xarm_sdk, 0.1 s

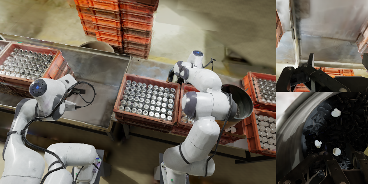R 621 -387 137, -1 0 -100, -18 98 1, 33. L 347 352 388, 46 -1 -89, 1 100 -1, 88. Camera -84 -37 1192, 49 1 -87, 6 -100 1
right.set_servo_cartesian([620.9, -387.5, 136.9, 179.6, -0.7, -169.4])
right.set_gripper_position(317)
left.set_servo_cartesian([347.4, 352.3, 388.1, -179.7, 27.2, 179.3])
left.set_gripper_position(850)

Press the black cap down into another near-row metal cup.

right.set_servo_cartesian([621.6, -388.6, 133.6, 179.9, 0.0, -167.4])
right.set_gripper_position(312)
